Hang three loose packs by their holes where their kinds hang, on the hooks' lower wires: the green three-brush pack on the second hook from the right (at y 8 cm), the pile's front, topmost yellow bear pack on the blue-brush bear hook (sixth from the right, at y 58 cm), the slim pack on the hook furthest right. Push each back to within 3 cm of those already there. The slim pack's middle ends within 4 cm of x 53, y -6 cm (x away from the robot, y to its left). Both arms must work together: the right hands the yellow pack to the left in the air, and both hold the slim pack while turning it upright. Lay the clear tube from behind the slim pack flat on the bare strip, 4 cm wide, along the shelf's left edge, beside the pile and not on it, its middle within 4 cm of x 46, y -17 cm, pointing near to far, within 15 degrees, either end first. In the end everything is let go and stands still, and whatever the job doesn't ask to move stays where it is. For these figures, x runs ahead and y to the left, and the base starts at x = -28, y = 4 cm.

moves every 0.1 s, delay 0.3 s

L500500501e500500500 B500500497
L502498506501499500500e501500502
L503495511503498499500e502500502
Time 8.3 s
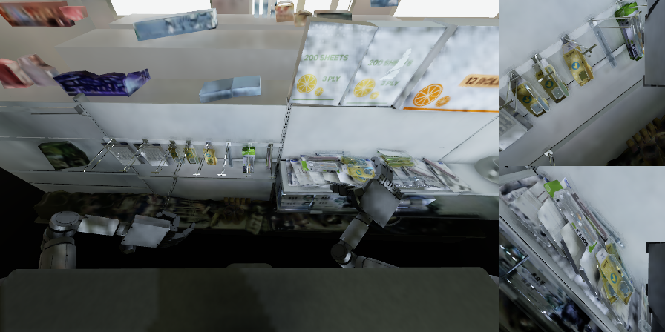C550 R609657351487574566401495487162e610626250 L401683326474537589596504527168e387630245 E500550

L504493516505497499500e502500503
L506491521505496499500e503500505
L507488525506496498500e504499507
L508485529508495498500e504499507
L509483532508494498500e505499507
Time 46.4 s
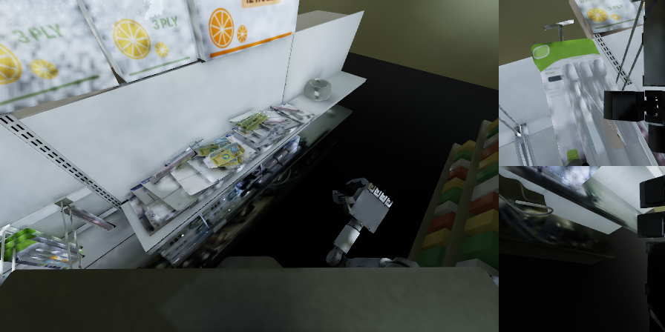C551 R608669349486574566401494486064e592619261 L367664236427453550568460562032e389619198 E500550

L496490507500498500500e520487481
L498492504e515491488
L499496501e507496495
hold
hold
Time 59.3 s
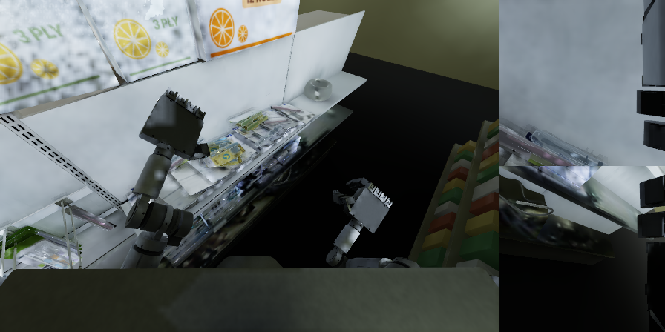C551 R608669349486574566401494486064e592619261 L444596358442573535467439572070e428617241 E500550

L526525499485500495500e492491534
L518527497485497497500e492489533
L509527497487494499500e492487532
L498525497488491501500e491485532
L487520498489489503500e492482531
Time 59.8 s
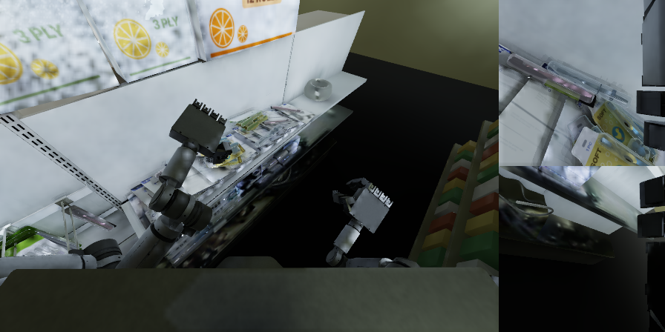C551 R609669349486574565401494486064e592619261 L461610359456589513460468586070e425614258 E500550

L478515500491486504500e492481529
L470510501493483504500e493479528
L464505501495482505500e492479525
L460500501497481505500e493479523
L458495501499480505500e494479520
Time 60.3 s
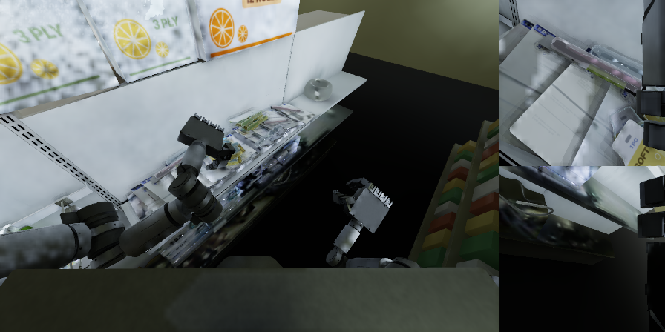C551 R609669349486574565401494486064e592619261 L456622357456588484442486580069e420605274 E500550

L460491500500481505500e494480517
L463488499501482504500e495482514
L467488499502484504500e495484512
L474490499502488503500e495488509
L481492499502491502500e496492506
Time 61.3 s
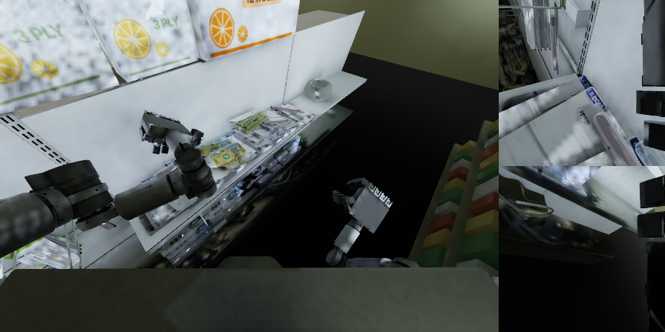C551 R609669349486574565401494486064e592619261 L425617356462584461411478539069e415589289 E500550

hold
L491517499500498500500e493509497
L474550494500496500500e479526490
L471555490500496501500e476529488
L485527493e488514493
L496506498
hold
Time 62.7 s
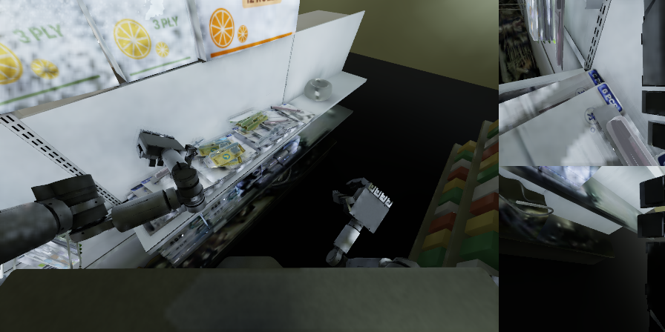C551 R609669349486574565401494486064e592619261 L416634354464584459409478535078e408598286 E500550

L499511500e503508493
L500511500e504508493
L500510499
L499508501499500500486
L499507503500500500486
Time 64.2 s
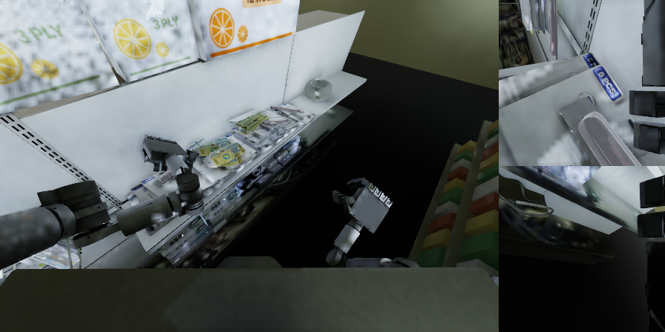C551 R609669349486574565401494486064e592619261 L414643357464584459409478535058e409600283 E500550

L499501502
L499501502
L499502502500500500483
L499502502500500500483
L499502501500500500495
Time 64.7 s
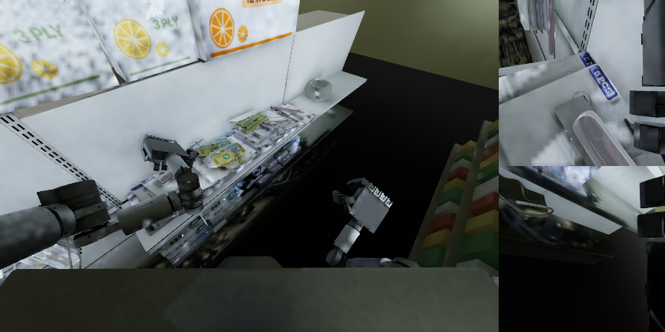C551 R609669349486574565401494486064e592619261 L413643358463584459409477535058e409600284 E500550

L500502501
L499503501
L499503501
L499502501
L500501501499500500485
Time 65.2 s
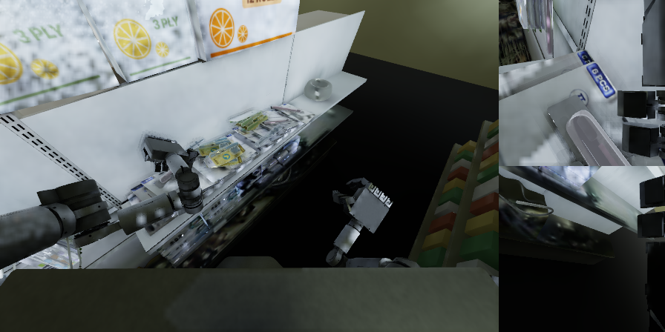C551 R609669349486574565401494486064e592619261 L413644359463584459409477535042e409600284 E500550

L500501501499500500485
L500501501500500500486
L500501500500500500490
L500500500500500500494
hold
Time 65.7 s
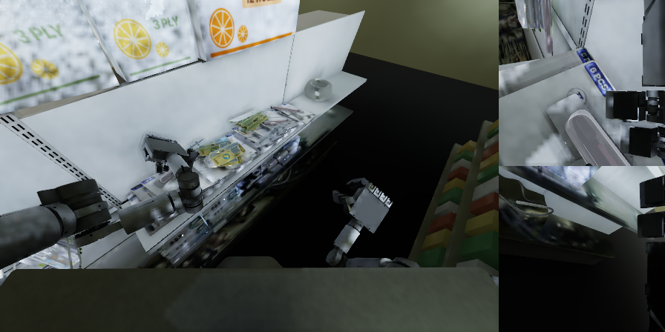C551 R609669349486574565401494486064e592619261 L413645360463583459409478536028e410599284 E500550

hold
hold
L499500500500500500507
L500500500
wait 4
L502489499e500498502
L508465494e501493506
L511449490e501488509
L508460492e501490507
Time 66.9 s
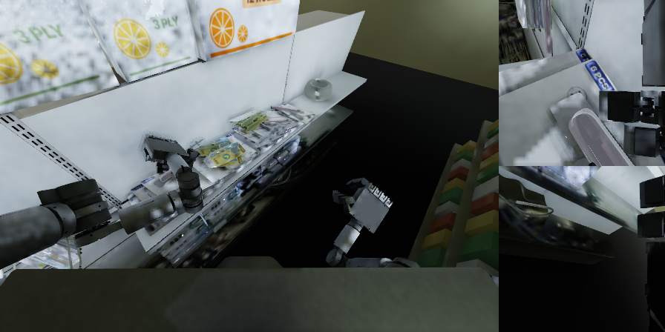C551 R609669349486574565401494486064e592619261 L413644359463583458409478536023e410599284 E500550

L504483497e500496503
L501497499
hold
hold
hold
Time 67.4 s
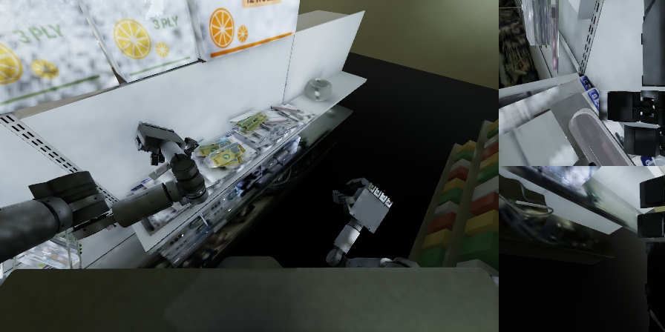C551 R609669349486574565401494486064e592619261 L416627356463583459409478536023e410595287 E500550

L502500502e501500500
L507499507501503500500e501500500
L513497512502508500500e500501500
L519494517503511499500e500501500
L525492522504513499500e501500500
L531491525505516499500e502500500
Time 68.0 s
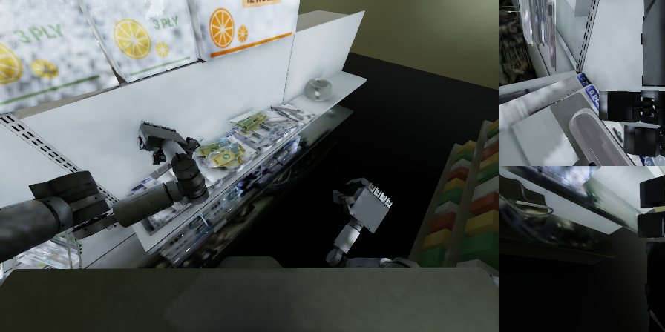C551 R609669349486574565401494486064e592619261 L418627358462584461410478539023e410595287 E500550

L538488525505519500500e502500500
L543485524505521500500e502500500
L548483522506522500500e502500500
L553481520507524500500e503499500
L556480516507525501500e503500500
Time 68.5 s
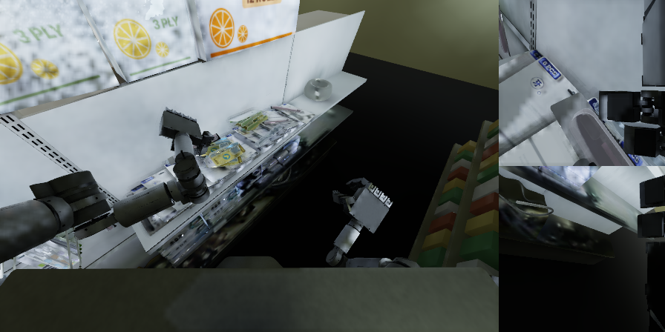C551 R609669349486574565401494486064e592619261 L433623370455586478424475559023e411595287 E500550

L558479510508525502500e504499500
L560478504508525502500e504499500
L559478498507525502500e504498500
L557479493507524503500e504499500
L554480489508523503500e504499500
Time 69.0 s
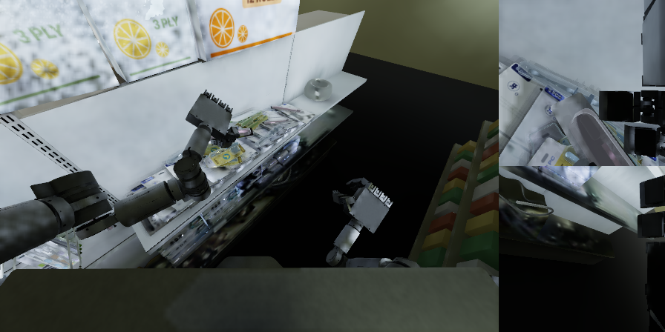C551 R609669349486574565401494486064e592619261 L466611380451586516462463585023e412595287 E500550

L551482484508522503500e503499500
L545485481507520503500e503499500
L541487480506519503500e503499500
L535490480506517503500e503499500
L528492481505514503500e502500500
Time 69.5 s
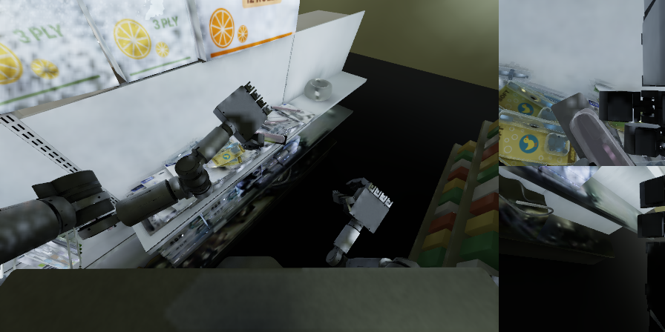C551 R608669349486574565401494486064e592619261 L496600374461579548504450586023e414594287 E500550

L521494484504511503500e502500500
L515496488502508501500e501500500
L508498493501504501500e500500500
L503499498e500500500
hold
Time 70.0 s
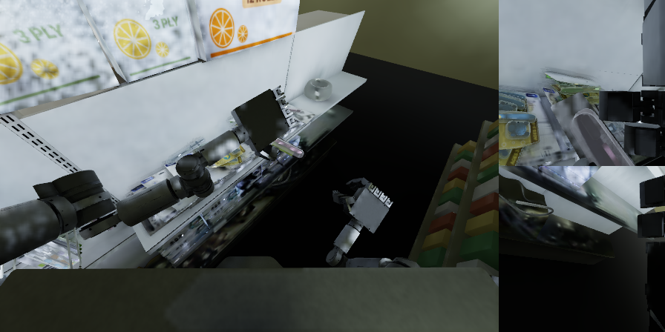C551 R608669349486574565401494486064e592619261 L512595365472572564530443577023e415594286 E500550

hold
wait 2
L501500499500501500500e501503498
L505498498501503499500e501502498
L510496495500506499500e501500500
L509494497502508501500e502498501
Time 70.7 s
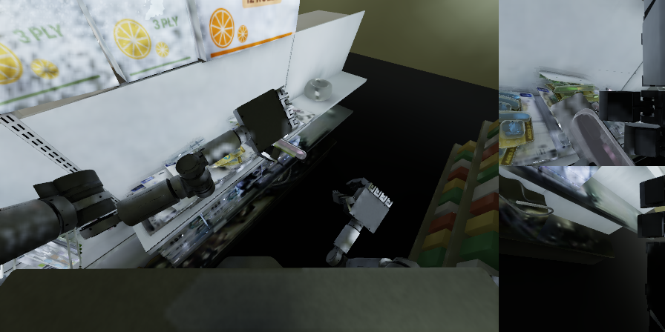C551 R608669349486574565401494486064e592619261 L513594364473571566532442575023e416593286 E500550

L515492491501511499500e503500500
L516489489502512499500e504499500
L515488488503514499500e504498500
L515488485503515499500e504498501
L514487482503516498500e504497501
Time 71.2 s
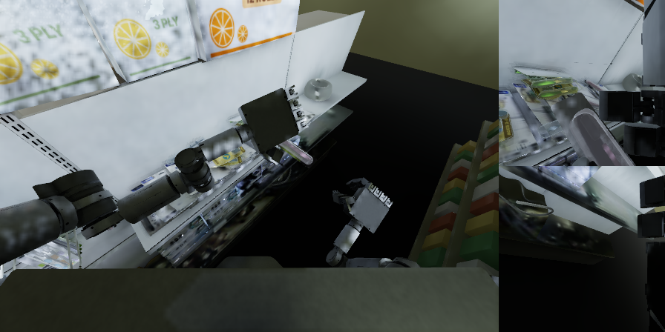C551 R608669349486574565401494486064e592619261 L520591359485570570543441568022e417593287 E500550

L512486479504517498500e504497501
L510486477504517498500e504497501
L507485476504516497500e504497501
L504486476503516497500e503497501
L501487478503515497500e503497501
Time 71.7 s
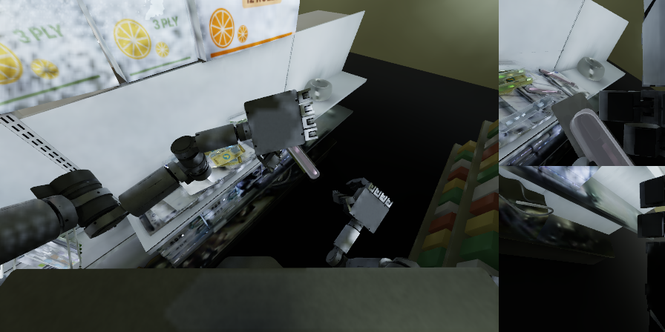C551 R608669349486574565401494486064e592619261 L528586349509566575561437548022e419591287 E500550

L499487479504513496500e502498501
L498489481504512496500e502498501
L498491484503510497500e503498501
L498491489502506497500e502499500
L499493494501503498500e501500500
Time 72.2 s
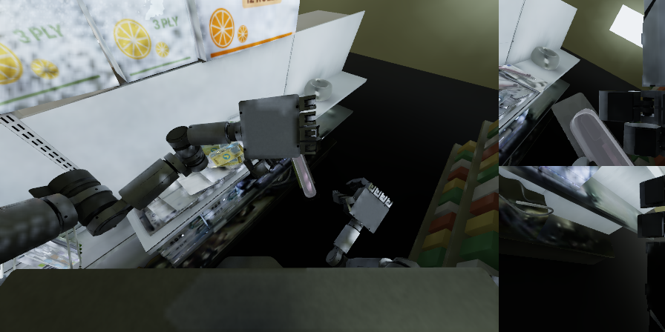C551 R608669349486574565401494486064e592619261 L529581336532562572569433526022e420589288 E500550

L500495499e501500500
L500495501
L500495501
L500495501
L500495500
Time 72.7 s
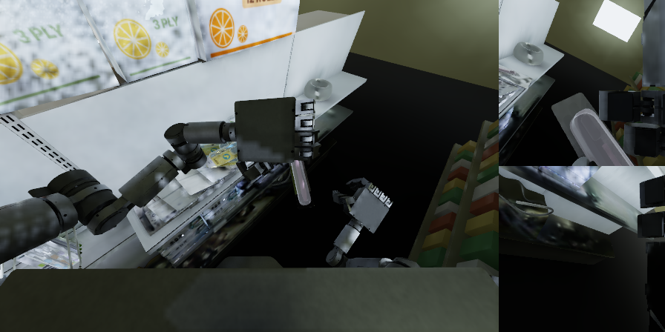C551 R608669349486574565401494486064e592619261 L528580332538561569571433520022e421589288 E500550

L500497500
hold
hold
hold
hold
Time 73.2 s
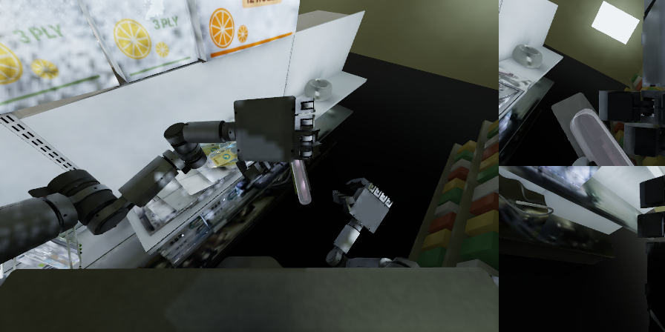C551 R608669349486574565401494486064e593619261 L528579332539560570570432519022e421589288 E500550

R506492504503498497500e507502500
R520469513510493491500e526505497
R531444517518488483500e546507492
R530431509521483476500e558504488
R515433499519479474500e560501479
R505449489514481477500e553498477
R499470488508487485500e531495486
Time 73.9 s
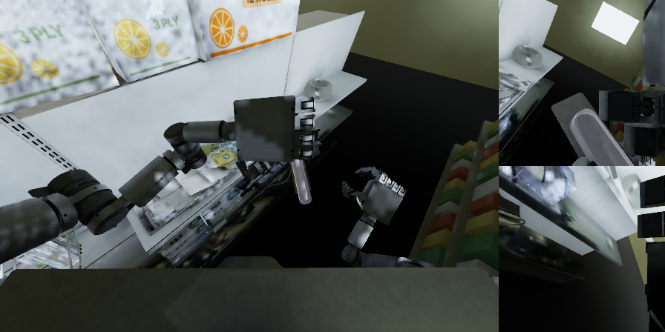C551 R615656353488565575404510475064e602621261 L528578332539560570570431519022e421589288 E500550

R501490494503495494500e513496496
R501500498
hold
hold
hold
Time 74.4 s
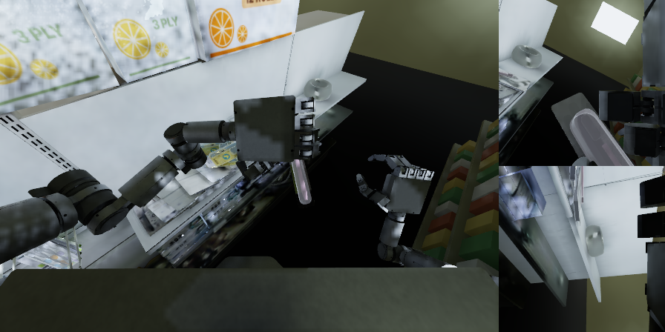C551 R619633351484551585423547457064e624620254 L528578332539560570570431519022e421589288 E500550

hold
R503496500501500498500e504500497
R512487498503502494500e513497495
R524473495507503488500e523493493
R531461492510503482500e533488491
R534451487512504477500e540483487
R531443481513503474500e545477484
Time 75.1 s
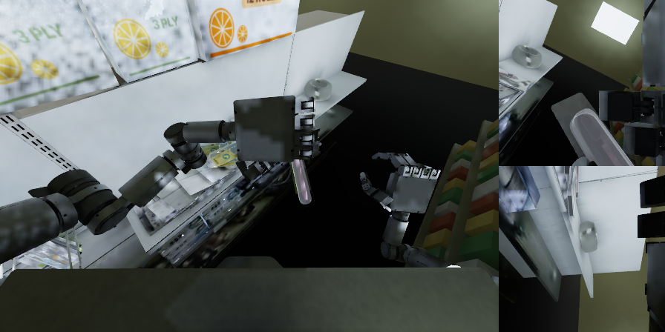C551 R621630351488549586424551460064e626620253 L528578332539560570570431519022e421589288 E500550

R525440476514502472500e546470481
R517440471515501471500e544465481
R506442467515499472500e540461480
R498447463514497473500e537457478
R492455463512496474500e531455478
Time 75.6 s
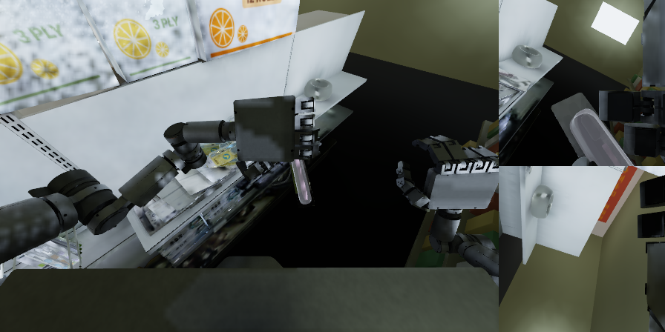C551 R636604343510528595452586480064e647609246 L528578332539560570570431519022e421589288 E500550

R489462464510496477500e525455480
R487470467508496481500e518459482
R485479472507495485500e512467486
R489486479504496489500e508474491
R494492488502498494500e504485494
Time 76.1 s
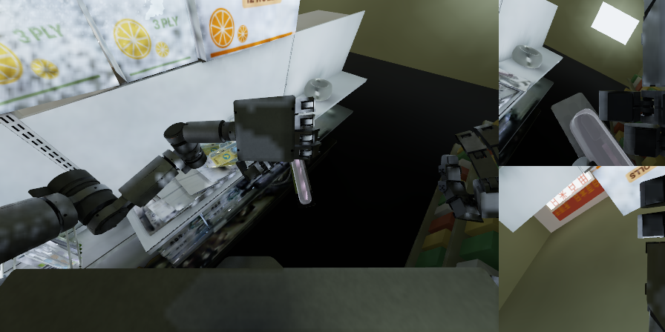C551 R634575322511495599503600505065e666585235 L528578332539560570570431519022e421589288 E500550

R498498495e501495497
hold
hold
hold
hold
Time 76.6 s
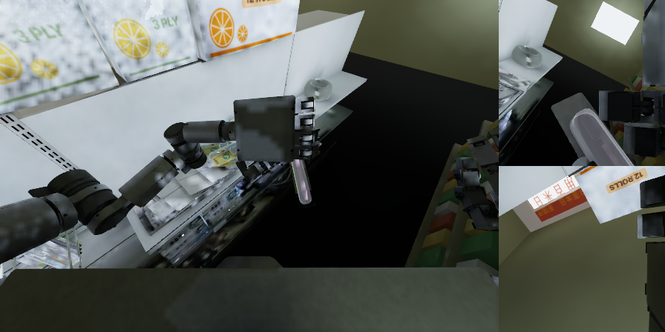C551 R630570314505488599516598511065e669575231 L528578332539560570570431519022e421589288 E500550

R502500500e500498499
R506499497499502498500e502493495
R512497494498504495500e503484489
R516495491497504492500e504475487
R518491490497504489500e503466486
R517487490496504487500e502458487
R512483491495503485500e499449491
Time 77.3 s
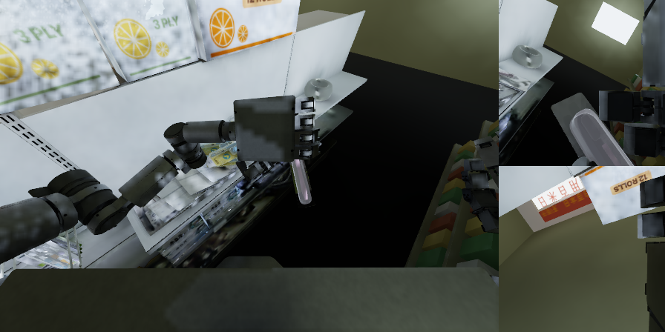C551 R633569312507490599522597508065e670569228 L528578332539560570570431519022e421589288 E500550

R503481494495501483500e495444498
R494478499495498481500e491441506
R481478505495493480500e486439519
R468484510493489481500e479440532
R454492514491486482500e473445542
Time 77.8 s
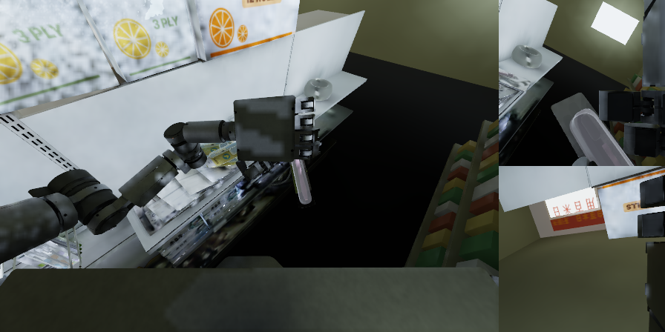C551 R639559308510494599547588500065e668544225 L528578332539560570570431519022e421589288 E500550

R441499516491482483500e467453550
R431508513490479486500e462464559
R423517508489476490500e458475563
R419525501488474493500e456488565
R419530492487474496500e454499562
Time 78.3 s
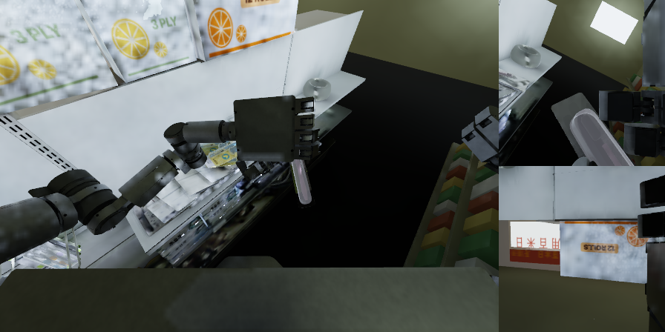C551 R620553313488506599572570504065e657518242 L528578332539560570570431519022e421589288 E500550

R421533483486475499500e454509558
R426531475486476502500e456516551
R433527469486478504500e459521544
R443522467486481505500e463523535
R453517468487484505500e468523528
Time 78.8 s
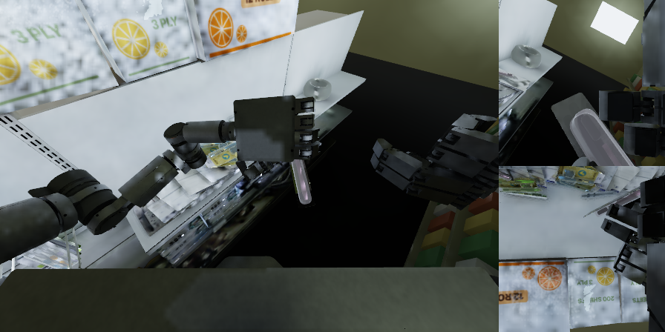C551 R574567310444531577571566525065e632513276 L528578332539560570570431519022e421589288 E500550

R464511472490487505500e474520520
R475507478493491504500e481515513
R486504487496495502500e489509507
R495501496e496504503
hold
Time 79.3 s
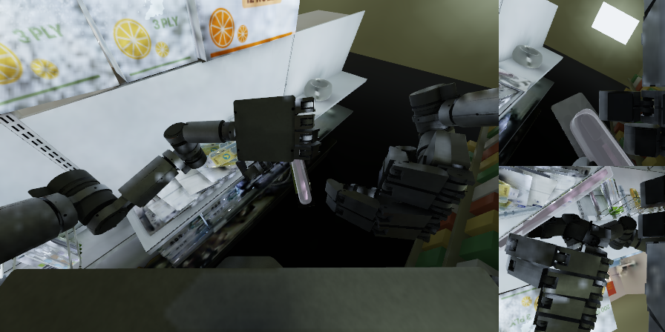C551 R549575296422538550556578529065e616523292 L528578332539560570570431519022e421589288 E500550

hold
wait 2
R493507504e495507505
R476521512e486522513
R463529517e479532517
R469522513e482527513
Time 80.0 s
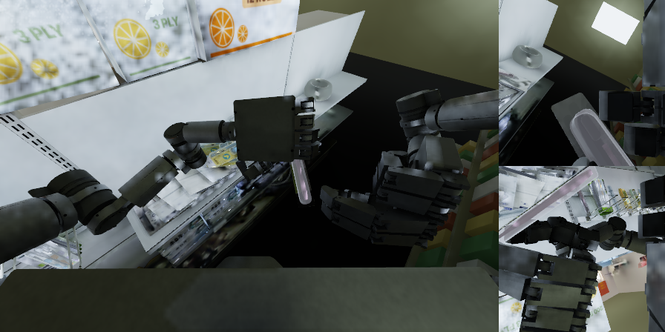C551 R545576293419538545553580529065e612526294 L528578332539560570570431519022e421589288 E500550

R486509504e492512505
R497502500
hold
hold
hold
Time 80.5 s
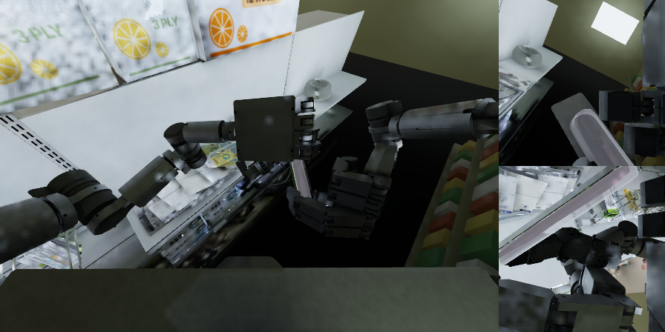C551 R533586298419538544553580528065e606536299 L528578332539560570570431519022e421589288 E500550

R500500500500500500460
R500500500500500500460
R500500500500500500484
R500500500500500500493
hold
hold
